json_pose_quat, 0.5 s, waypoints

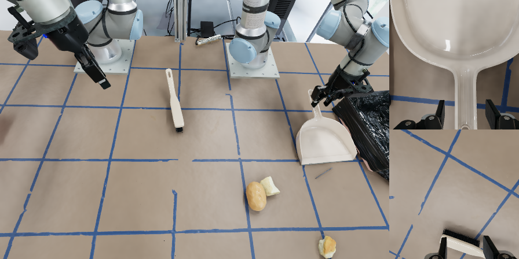R 439 -198 300, 5 22 -97, -86 -48 -16, 45. L 348 567 101, 7 0 -100, 10 -99 0, 52. Camera 818 18 705, -49 6 -87, 2 100 6
{"right": {"position": [0.439, -0.198, 0.300], "rotation": [0.110, -0.861, 0.496, 0.033], "gripper": 0.045}, "left": {"position": [0.348, 0.567, 0.101], "rotation": [0.000, -0.998, -0.050, -0.033], "gripper": 0.052}}

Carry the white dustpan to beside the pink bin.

{"right": {"rotation": [0.111, -0.861, 0.496, 0.032]}, "left": {"position": [0.348, 0.566, 0.179], "rotation": [-0.001, -0.998, -0.051, -0.032]}}
